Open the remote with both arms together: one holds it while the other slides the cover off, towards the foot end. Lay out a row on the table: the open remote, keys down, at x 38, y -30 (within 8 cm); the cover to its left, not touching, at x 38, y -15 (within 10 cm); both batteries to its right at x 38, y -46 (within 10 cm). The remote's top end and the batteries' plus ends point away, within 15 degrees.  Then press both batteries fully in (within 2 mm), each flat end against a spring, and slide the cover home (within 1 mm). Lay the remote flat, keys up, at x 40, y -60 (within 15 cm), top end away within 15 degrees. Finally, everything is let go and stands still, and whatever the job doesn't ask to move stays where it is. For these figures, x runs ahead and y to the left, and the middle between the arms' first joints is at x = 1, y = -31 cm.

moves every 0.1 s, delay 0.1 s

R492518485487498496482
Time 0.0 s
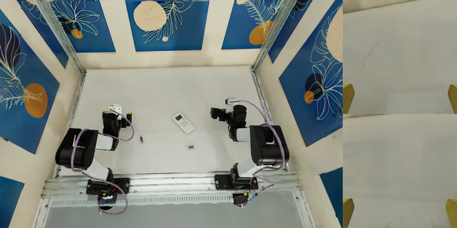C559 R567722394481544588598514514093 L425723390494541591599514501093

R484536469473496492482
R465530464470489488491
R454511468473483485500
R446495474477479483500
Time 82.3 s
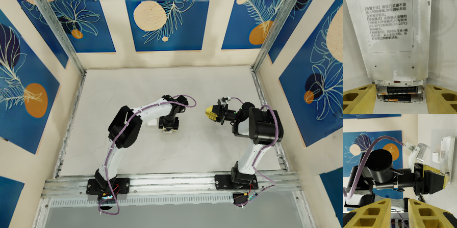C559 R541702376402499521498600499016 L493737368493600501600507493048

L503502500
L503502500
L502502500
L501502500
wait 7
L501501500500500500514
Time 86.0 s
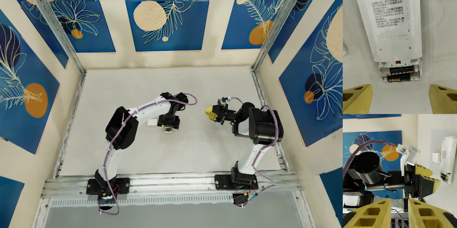C559 R541702376402499521498600499016 L494730367495600500598505483055

L500503501
L500503501
L499503501
L500503501
L500503501
L500503501
L499502501
L499506501500503500495
L498510500501506500495
L498514501501506500494
L498517500500504501494
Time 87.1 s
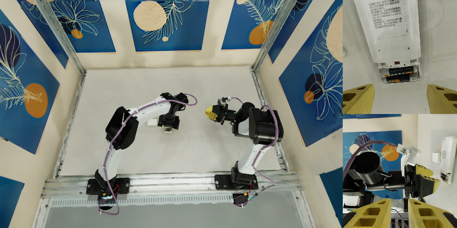C559 R541702376402499521498600499016 L494731367495600501598505481050

L499516502501503500494
L500517502501502500494
L498520501500501501494
L498519501500501501494
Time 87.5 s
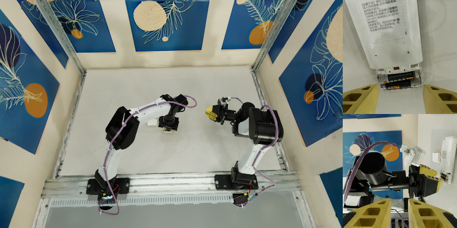C559 R541702376402499521498600499016 L494734367496600502597505478042

L498518500500501501494
L498518499499501501494
L497516499499501499500
L498515499498501497500
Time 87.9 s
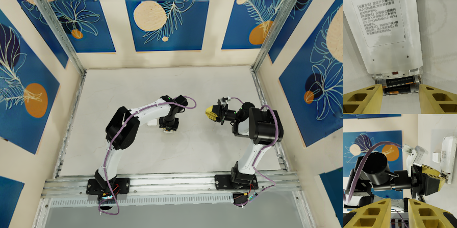C559 R541702376402499521498600499016 L494735367496600503597504478034

L497514499498500494500
L498512497497501491500
L498512497497501491500
L498512497496500492500
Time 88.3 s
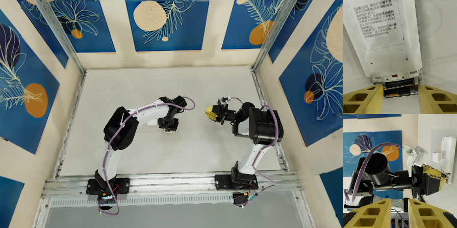C559 R541702376402499521498600499016 L494736368500600504597501477034

L498512497496500494500
L498512497496500496500
L497507496496499497500
L496501495496499498500
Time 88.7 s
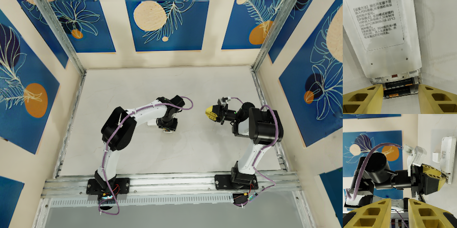C559 R541702376402499521498600499016 L494736368504600504597497476034

L497495495496499501500
L497490496497499502500
L497483496497499504500
L499477497498499504500
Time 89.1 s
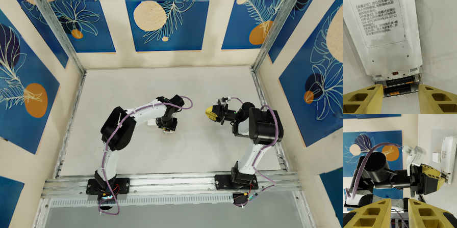C559 R541702376402499521498600499016 L494735367504600503597497476034

L499482498498499503500
L497490497498499503500
L495497496498499503500
L497498497499499503500
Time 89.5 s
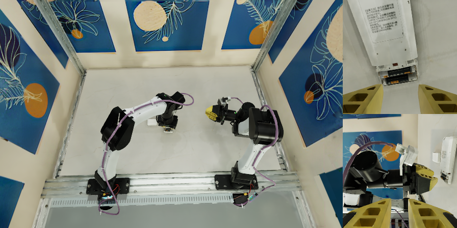C559 R541702376402499521498600499016 L494730367503600502597497476034

L498498499
L499498499
L499498500
hold
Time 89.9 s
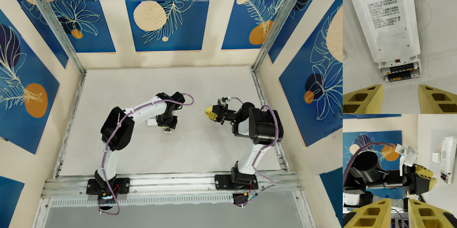C559 R541702376402499521498600499016 L493730367502600501597498476034

hold
hold
hold
hold
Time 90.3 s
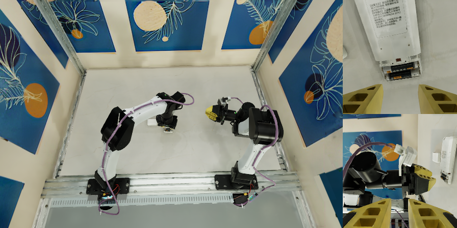C559 R541702376402499521498600499016 L493729367501600501597499477034

L500503508499497500538
L499505516497495501538
L499507526497492501520
L497507531497490500500
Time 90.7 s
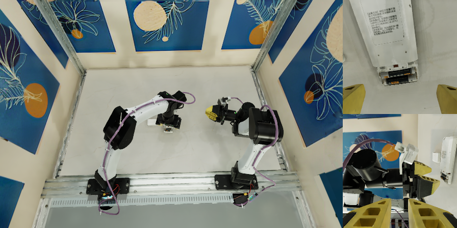C559 R541702376402499521498600499016 L495730370500600501598500479071

L499507539499488498500
L504506543501488496500
L504511532501491496500
L501516517499494498500
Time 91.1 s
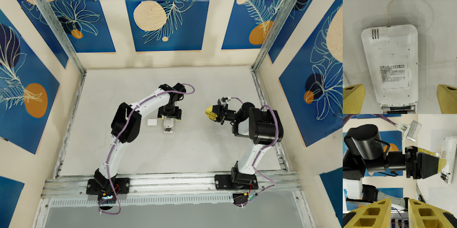C559 R541702376402499521498600499016 L496732383502600503599498490071

L496518503497497500500
L498516500497498499500
L498510501
L499507502
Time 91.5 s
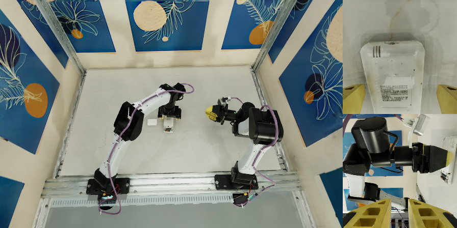C559 R541702376402499521498600499016 L496736384500600501600500493071

L499507502
L499507502
L499507502
L499507502
L499506501
L500505499
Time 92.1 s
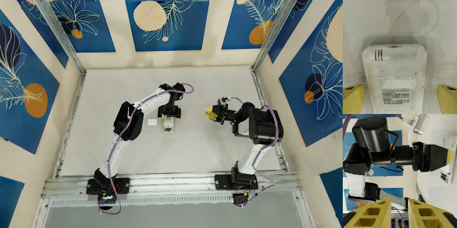C559 R541702376402499521498600499016 L495737385501600501600499493071

L502503499
L502502498
L501501499
hold
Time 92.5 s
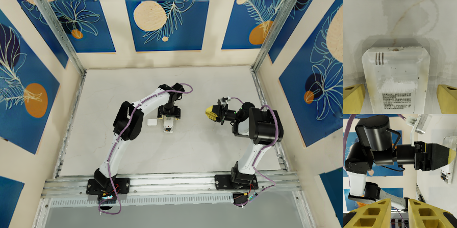C559 R541702376402499521498600499016 L495738385502600501600498494071

hold
hold
R500500500500500500540 L500500500500501501460
R500501500500500500540 L500500500500501501460
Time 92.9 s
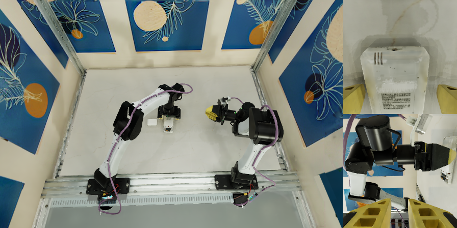C559 R541702376402499521498600499025 L495738385502600500600498494062

R500501500500500500540 L500500500500501501460
R500500500500500500529 L500500499500501500460
R500500500500500500519 L500500499500500500460
R500500500500500500505
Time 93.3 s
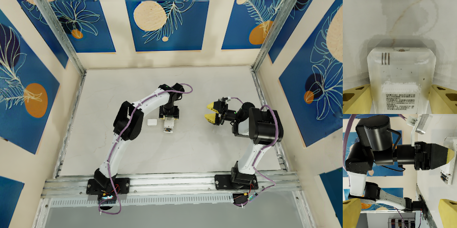C559 R541702376402499521498600499081 L495738385502600500600498494053

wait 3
L508486499499501496490
L516473498498501491490
L524453507502501479490
L530436516506500468490
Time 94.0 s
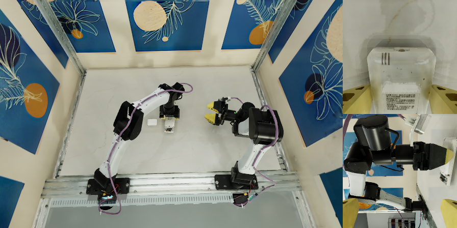C559 R541702376402499521498600499083 L497736385506600499600494494053

L525432517508499460490
L519425519511499454490
L516426519513500451490
L519430519514501450490
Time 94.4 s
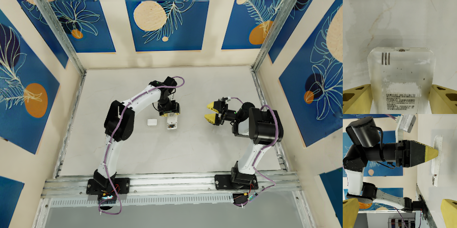C559 R541702376402499521498600499083 L499727386535594499594465499053

L522432520517502449490
L523430520519503448490
L521421522522503447490
L519412523526503446490
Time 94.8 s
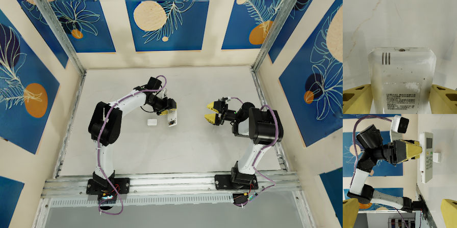C559 R541702376402499521498600499083 L500721389568573505573432501053

R491501509498504500500 L515407520529503447490
R482501519497509500500 L510405514530502448490
R464499521497508500500 L506415506523501452490
R450494520500506499500 L501423500515499454490
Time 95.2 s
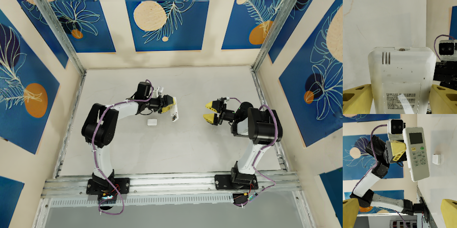C559 R538703377403499524498600496083 L502713393590540516541409495053

R444491517502503499500 L500445496502498460490
R445489515504502499500 L499470495490498467490
R457491512504501500500 L499480496490500476490
R466494510503501500500 L499477497496501484490
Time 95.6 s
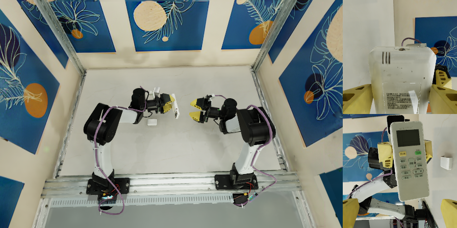C559 R519701379402499520499600497083 L502709392597513521512401504053

R482499509 L500463500506502488490
R491500507 L499461501511502491490
R497500506 L499467501510501493490
R498499505 L499471501510501494490
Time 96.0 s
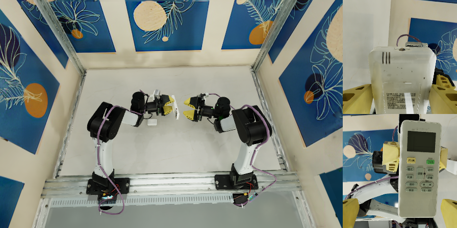C559 R513700380402499520499600497083 L502708392598507520505401512053

R498499504 L499473501510501495490
R497499504 L499477501509501496490
R497499503 L500481501507500497490
R498499502 L500484501506500498490
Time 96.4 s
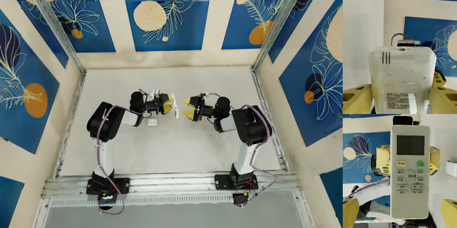C559 R513700381402499521499600498083 L502705392598503519502400508053

L501487501504500499490
L501490501503500500490
L501495502
hold
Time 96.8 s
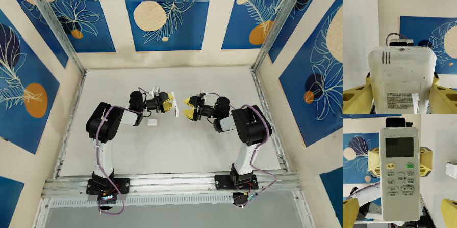C559 R513700382402499522499600498083 L502701392598500519500400504053

L500504500
L500505500
L500505500
L500505500
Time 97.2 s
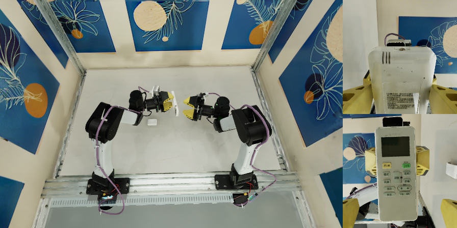C559 R513700382402499522499600498083 L502700392598500519500400503053

L500504500
L500503500
hold
hold
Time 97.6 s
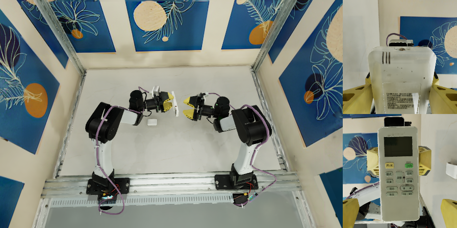C559 R513700382402499522499600498083 L502701392598501519501400503053

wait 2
R490501501501501501500
R483502502502502501500
R479501503503504502500
R488497504504504502500
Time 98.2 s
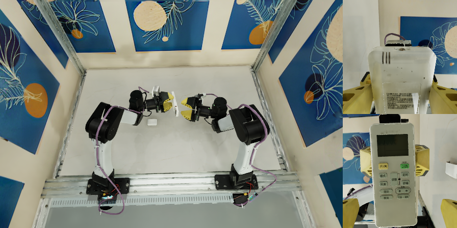C559 R509702381402500521499600497083 L502701392598501519501400503053

R492492507505505503500
R493490508505504503500
R491490507505503502500
R491491505504502502500
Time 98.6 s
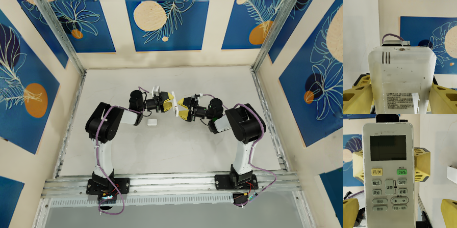C559 R505702382403499523499600499083 L502701392598501519501400503053

R493492505503502502500
R494494505502502502500
R494495505
R495495504
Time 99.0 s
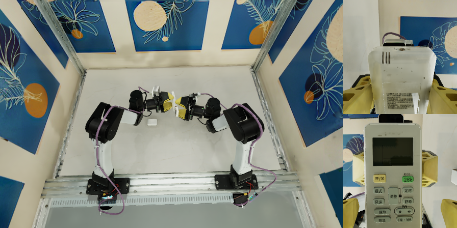C559 R502701383403498524498600500083 L502701392598501519501400503053

R497495503
R499495502
R500496502
R500496502
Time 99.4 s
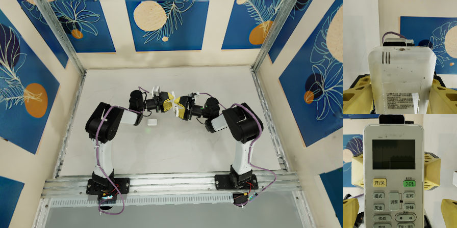C559 R501701383403498524498600501083 L502701392598501519501400503053

R500496501
R500496501
R501496501
R501496501
R500497500
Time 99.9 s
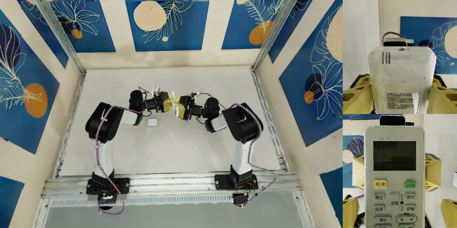C559 R501701384403498525498600501083 L502701392598501519501400503053

R500498500
R501499500
hold
hold
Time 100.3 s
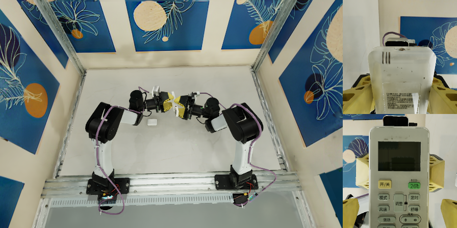C559 R501700384403496525497600502083 L502701392598501519501400503053

hold
hold
R500501500500500499460
R500501500500500499460
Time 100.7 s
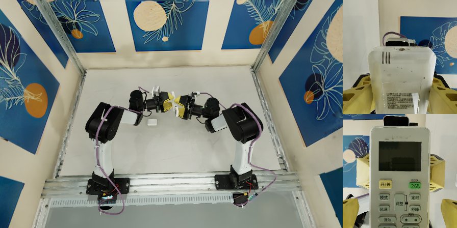C559 R501700384403496525497600502074 L502701392598501519501400503053

R500501500500500499460
R500500500500500499460
R500500500500500500460
R500501500500500500460
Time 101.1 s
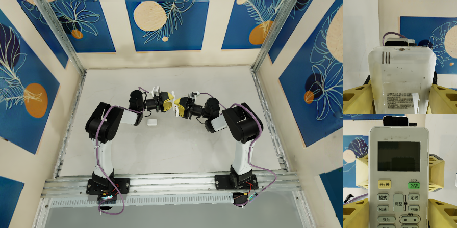C559 R501700384403497525497600502054 L502701392598501519501400503053

hold
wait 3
L500501500500500500517
L500501500500500500517
L500500500500500500515
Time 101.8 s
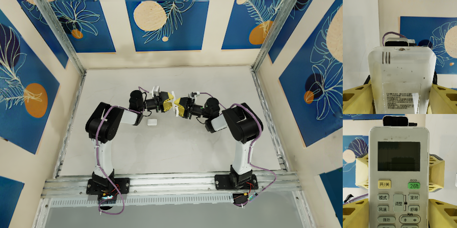C559 R501700384403497525497600502054 L502701392598501519501400503061

hold
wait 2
L488518493488501503500
L476534486477503507500
L463544480470501515500
